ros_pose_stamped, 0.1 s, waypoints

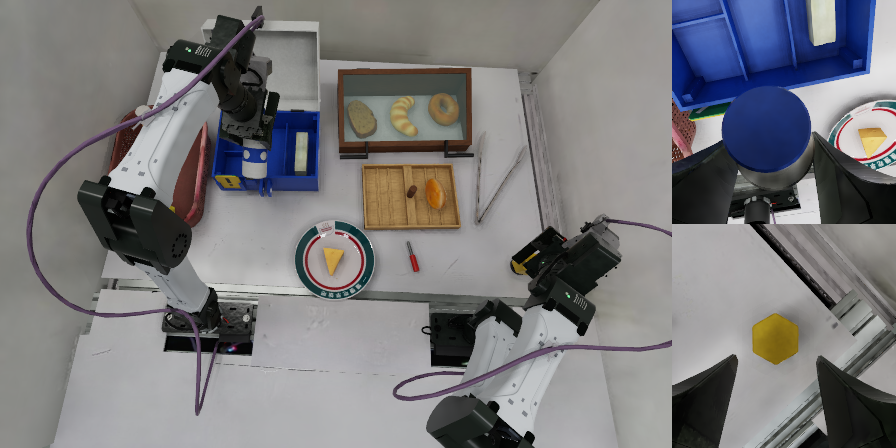R 149 -435 107, 51 -50 -70, -70 -72 0, 66. L 364 203 207, 28 -13 -95, -16 -98 9, 52. Camera -26 25 839, 31 0 -95, 5 -100 2
right_pose: {position: {x: 0.1487, y: -0.4354, z: 0.1067}, orientation: {x: 0.855, y: -0.345, z: 0.359, w: 0.146}}
right_gripper: {position: 0.0663}
left_pose: {position: {x: 0.3639, y: 0.2035, z: 0.2070}, orientation: {x: 0.985, y: -0.071, z: 0.144, w: 0.057}}
left_gripper: {position: 0.0519}

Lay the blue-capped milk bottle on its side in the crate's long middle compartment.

right_pose: {position: {x: 0.1484, y: -0.4353, z: 0.1067}, orientation: {x: 0.855, y: -0.345, z: 0.359, w: 0.147}}
right_gripper: {position: 0.0664}
left_pose: {position: {x: 0.4128, y: 0.2151, z: 0.1876}, orientation: {x: 0.995, y: 0.007, z: 0.096, w: 0.006}}
left_gripper: {position: 0.0113}
